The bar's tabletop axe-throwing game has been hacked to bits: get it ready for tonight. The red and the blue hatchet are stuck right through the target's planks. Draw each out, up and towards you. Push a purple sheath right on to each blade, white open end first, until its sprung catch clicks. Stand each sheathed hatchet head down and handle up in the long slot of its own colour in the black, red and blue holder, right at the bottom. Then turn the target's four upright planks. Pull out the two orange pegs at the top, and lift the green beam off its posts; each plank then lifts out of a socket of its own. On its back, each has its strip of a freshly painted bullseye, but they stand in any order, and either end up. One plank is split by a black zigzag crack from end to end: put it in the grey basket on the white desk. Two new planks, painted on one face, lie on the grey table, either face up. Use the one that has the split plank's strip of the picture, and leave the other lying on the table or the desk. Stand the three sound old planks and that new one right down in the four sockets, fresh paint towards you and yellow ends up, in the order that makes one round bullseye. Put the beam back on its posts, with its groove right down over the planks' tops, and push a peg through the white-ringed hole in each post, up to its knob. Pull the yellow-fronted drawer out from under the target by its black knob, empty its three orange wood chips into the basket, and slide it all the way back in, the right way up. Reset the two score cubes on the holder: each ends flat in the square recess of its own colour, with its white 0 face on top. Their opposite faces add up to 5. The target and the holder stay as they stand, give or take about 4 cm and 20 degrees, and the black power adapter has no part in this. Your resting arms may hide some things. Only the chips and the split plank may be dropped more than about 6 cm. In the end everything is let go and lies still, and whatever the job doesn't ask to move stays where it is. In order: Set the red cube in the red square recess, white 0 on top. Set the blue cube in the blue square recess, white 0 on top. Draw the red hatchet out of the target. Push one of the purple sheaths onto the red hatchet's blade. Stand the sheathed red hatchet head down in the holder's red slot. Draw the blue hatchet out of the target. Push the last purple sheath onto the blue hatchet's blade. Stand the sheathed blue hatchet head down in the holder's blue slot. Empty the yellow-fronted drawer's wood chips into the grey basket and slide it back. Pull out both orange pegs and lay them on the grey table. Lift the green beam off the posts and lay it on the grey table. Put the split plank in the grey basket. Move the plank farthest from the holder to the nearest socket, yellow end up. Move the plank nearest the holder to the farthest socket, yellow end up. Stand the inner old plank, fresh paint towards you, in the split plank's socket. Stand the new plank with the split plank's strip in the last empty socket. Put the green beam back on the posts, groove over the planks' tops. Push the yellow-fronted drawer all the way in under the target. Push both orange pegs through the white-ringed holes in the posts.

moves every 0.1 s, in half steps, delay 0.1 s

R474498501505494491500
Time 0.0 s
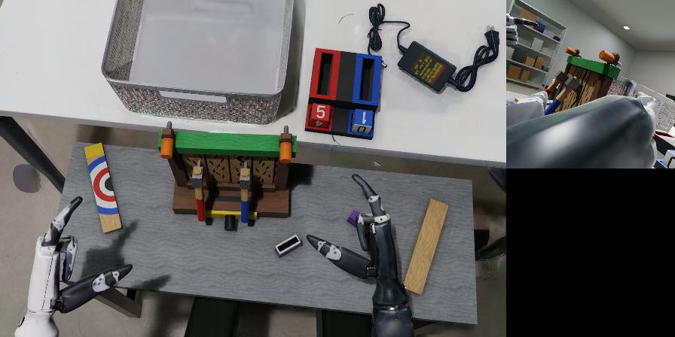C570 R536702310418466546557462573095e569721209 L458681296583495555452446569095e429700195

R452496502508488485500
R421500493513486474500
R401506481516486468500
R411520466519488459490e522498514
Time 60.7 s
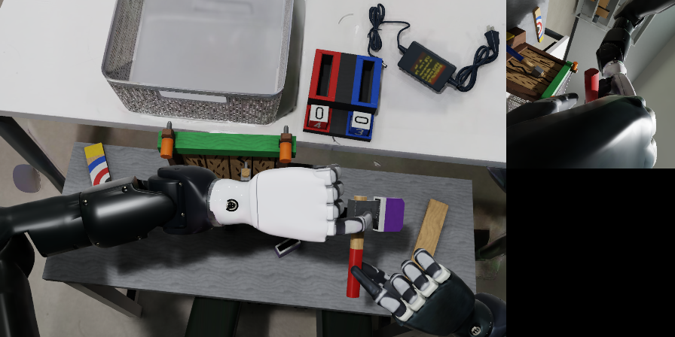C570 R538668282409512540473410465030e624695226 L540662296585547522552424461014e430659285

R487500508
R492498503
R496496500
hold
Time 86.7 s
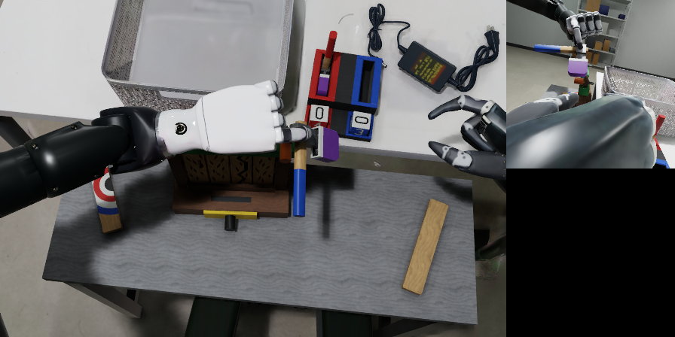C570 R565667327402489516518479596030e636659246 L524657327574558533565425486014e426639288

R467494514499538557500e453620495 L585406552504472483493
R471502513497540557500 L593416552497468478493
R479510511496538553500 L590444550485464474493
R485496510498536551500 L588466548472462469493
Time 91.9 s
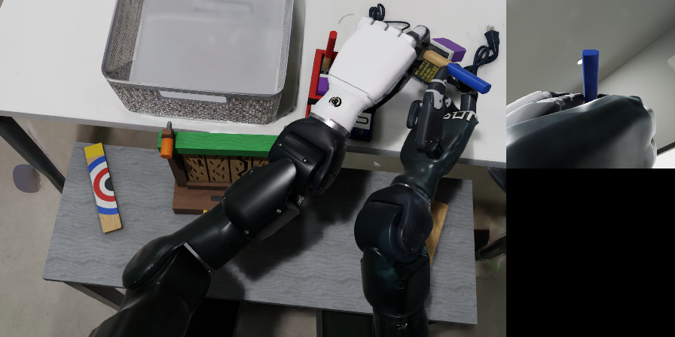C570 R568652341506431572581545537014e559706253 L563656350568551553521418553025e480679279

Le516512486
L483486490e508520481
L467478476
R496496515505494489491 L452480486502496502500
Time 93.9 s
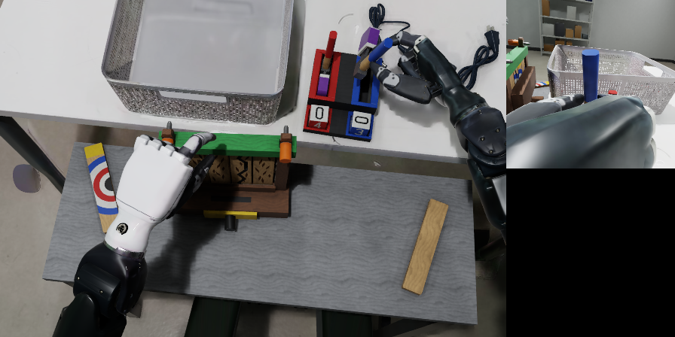C570 R552687363404512523522491597015e603679270 L489675320555545571510413548026e437705228

R516524502477490475491 L398544439495480513500
R513520505488496485491 L388558459490476515500
R505516505 L380568474486470518500
R500508504 L379578500482468518500
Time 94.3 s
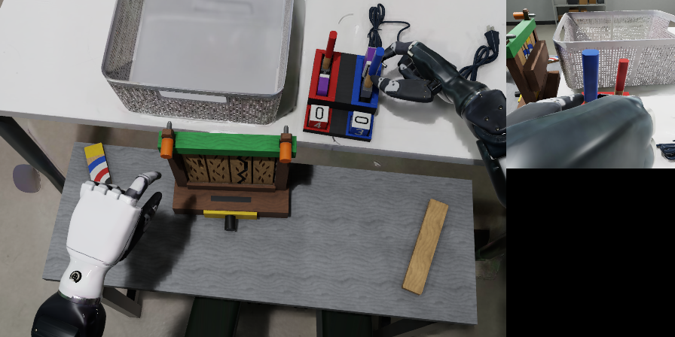C570 R555693363405526517518500598015e604673273 L470685312541552575508416554026e430703212

L380582522480468516500
Re506488503 L393570529482472514500
Re508486503 L406552525486478514500
R507492505 L434530508491486513500
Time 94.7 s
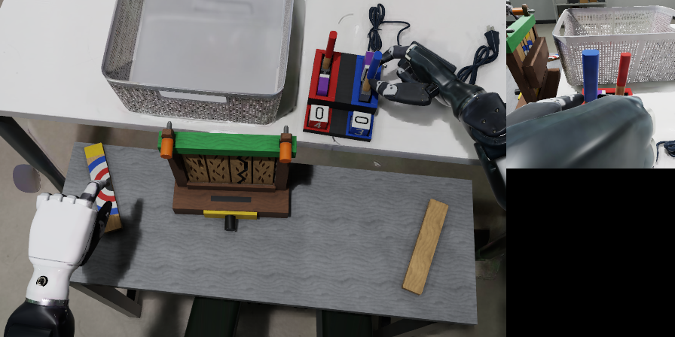C570 R554695362405526516517501599015e604672273 L450699316523564573503424565026e426701207

R507488505 L457512493495492513500
R502496502 L479504490499496508500
L487504495
L490502499
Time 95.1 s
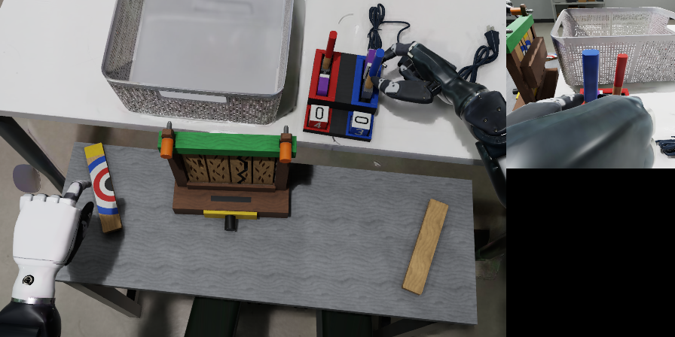C570 R555694363405526517518500598015e604672273 L446700316519566573504425566026e424700207

L490502499
L492500499
L492502499
L494502499
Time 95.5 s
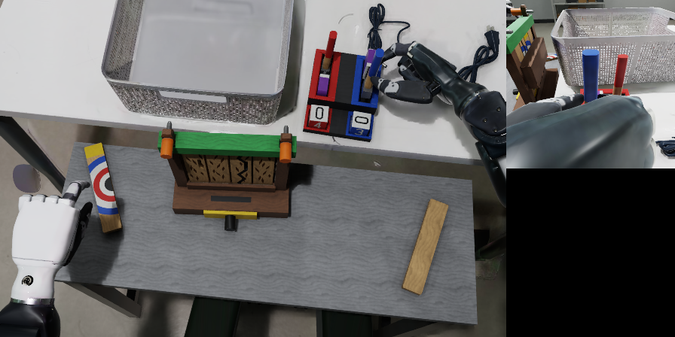C570 R554694363405526517518500598015e604671273 L445700316517566573505425566026e424700207

hold
hold
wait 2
R500500502500500502491
R500500504502498504491
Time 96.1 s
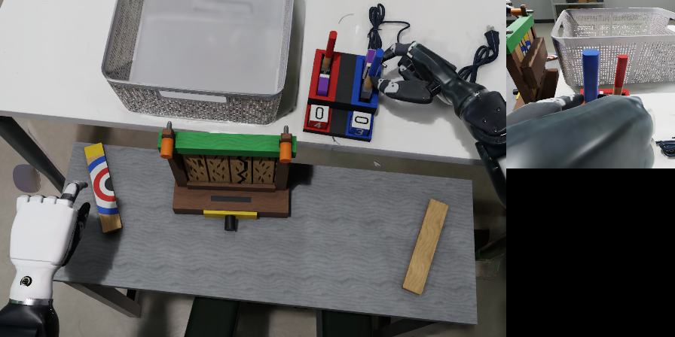C570 R554693363405526517517500599015e604671273 L445700316517566573505425566026e424700206

R500508504
R502516502
R496514496
R493510495
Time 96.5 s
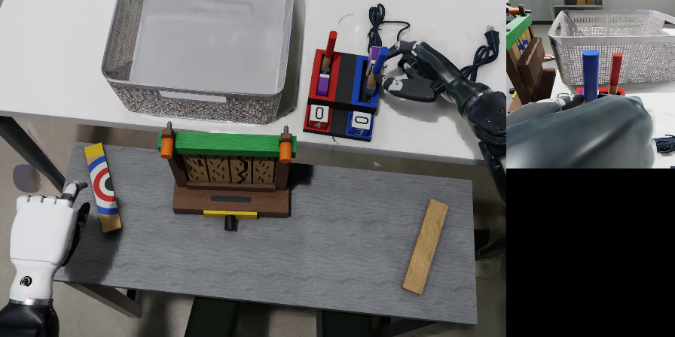C570 R556694364405524518518498598015e604671274 L445700316517566573505425566026e424700206

R494508497
R496508496
R496508496
R496508496
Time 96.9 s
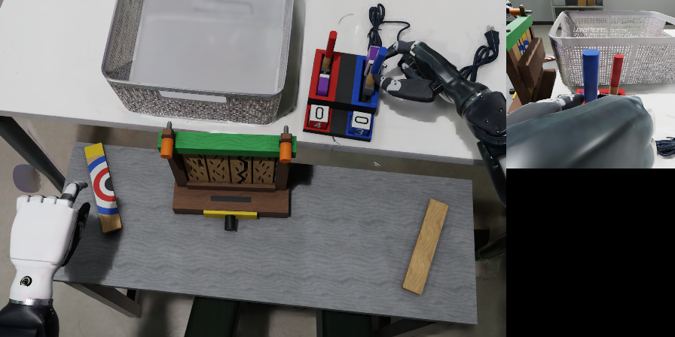C570 R555694364405524517517498598015e603672274 L445700316517566573505425566027e424700206

R496504496
R498502498
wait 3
R502496500498502500491
R506492499
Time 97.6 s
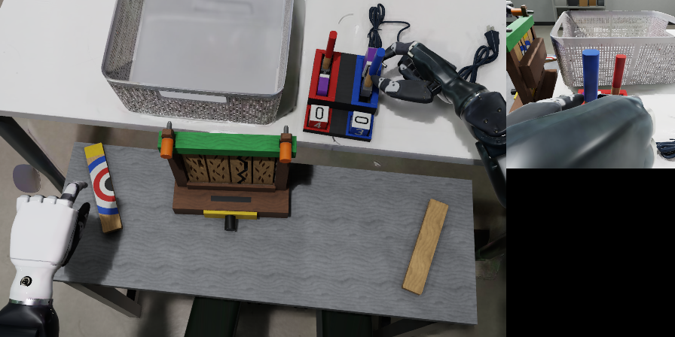C570 R555694364404524517517499599015e603672274 L445700316517566573505425566027e424700206

R506492501
R504492502
R506496501
R506496501
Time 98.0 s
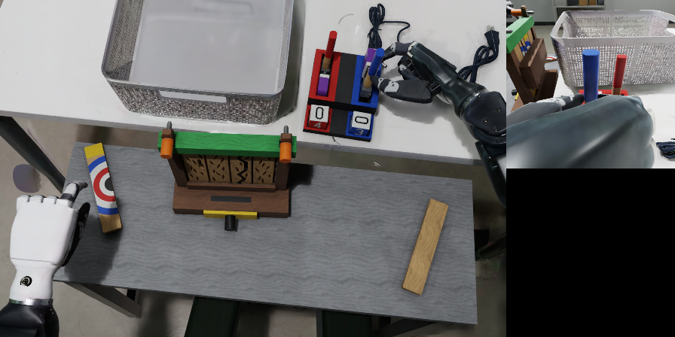C570 R555694363404524517517499599015e603672274 L445700316517566573505425566027e424700206

R502502502
R502506502
R500508500
R500508500
R502510500
R500510500
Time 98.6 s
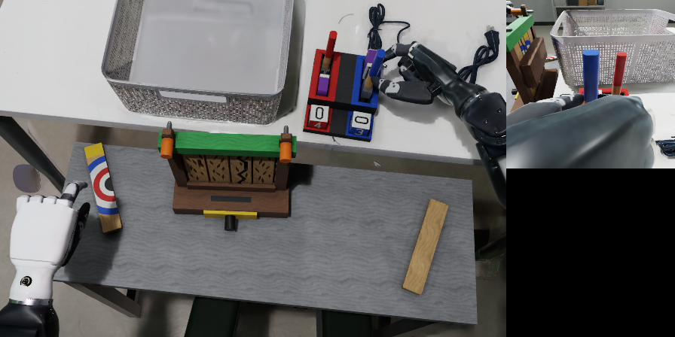C570 R555695363404524517517499598015e603672273 L445700316517566573505425566027e424700206

R500514500
R498516500e500498502
R498516500e502496502
R502510502
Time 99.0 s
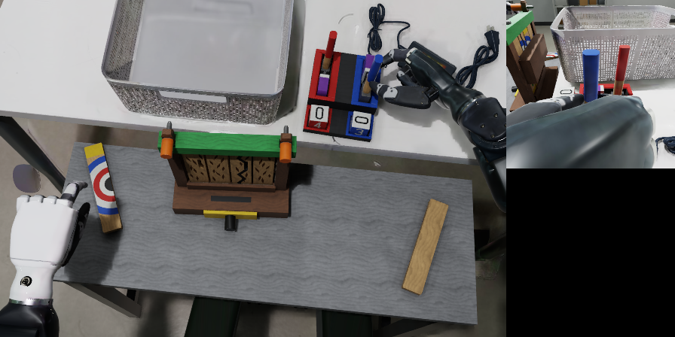C570 R555700363405525517517501598015e603673273 L445700316517566573505425566027e424700206

R502508504
R502510504
R502514502
R498514500
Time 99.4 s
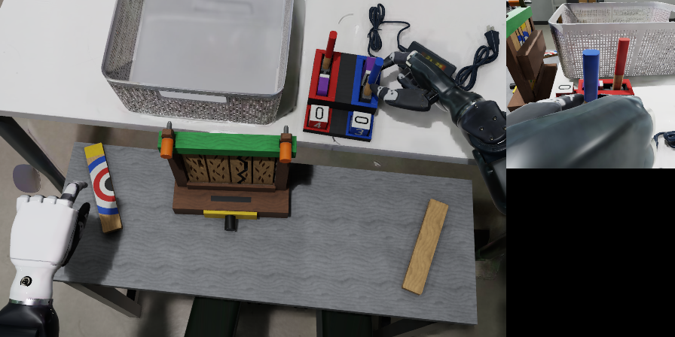C570 R555700363404524517517500599015e603673273 L445700316517566573505425566027e424700206

R498516500
R498518500
R498518500
R498514500
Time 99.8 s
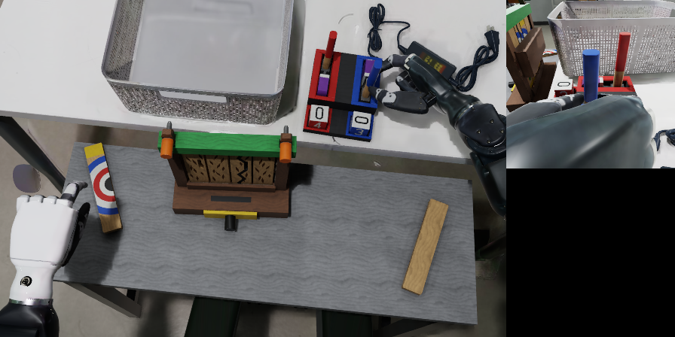C570 R555703363404524517517500598015e602674273 L445700316517566573505425566027e424700206

R498512500
R498508500
R498506500
R498504500
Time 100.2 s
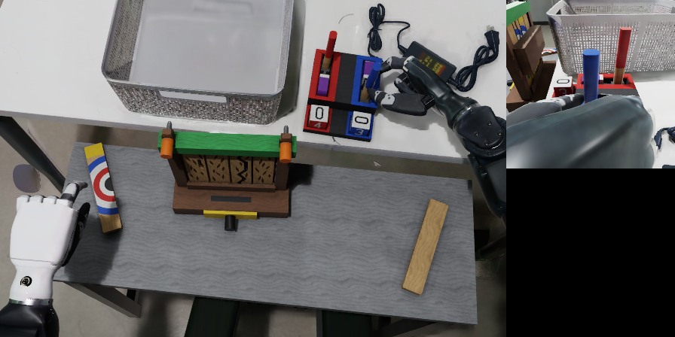C570 R555704363404523517517499598015e601674273 L445700316517566573505425566027e424700206

R498504500
R498504498
R498504500
R500504500
R500504500
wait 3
R500502498500500498523 L521508504503508510500
R500502498500500498523 L541516509506516519500
R502502500500500500511 L573530504510528531500
R502496502500500502505 L590536497513538539500
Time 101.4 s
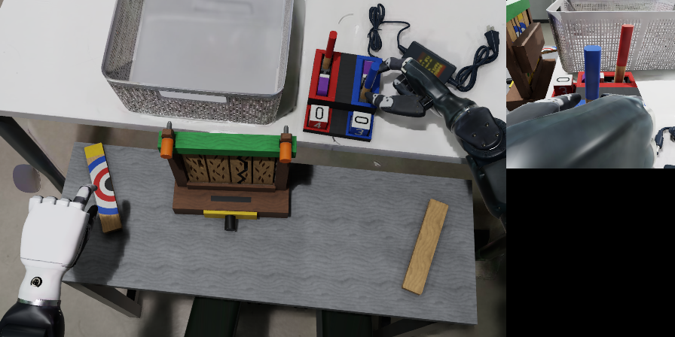C570 R555705363405525517517499598024e601674273 L451704316513566574521425563027e424700208

R524486497 L600548490513544541500
R547478492 L597554487513548543500
R559484471511496493500 L593556489513548545500
R558494449520492484500 L590552493513548545500
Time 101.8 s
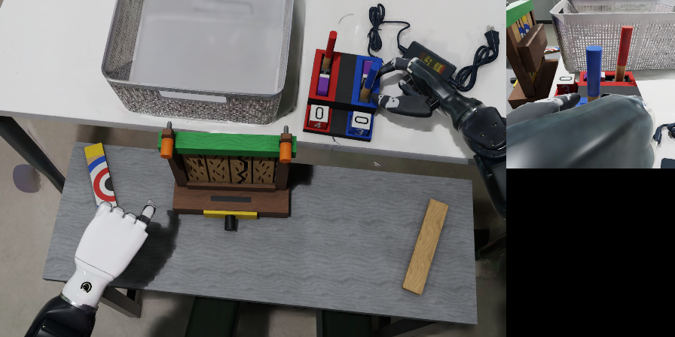C570 R559702361404525515515497599025e606675270 L469716312516564576561434543027e422699214

R559512417531490470500 L588544494515546541500e482486569
R560522394538490461500 L586540494515544539500e484486572
R573536381539502455500 L574534493514538535500
R586548375539514451500 L564528495513534527500
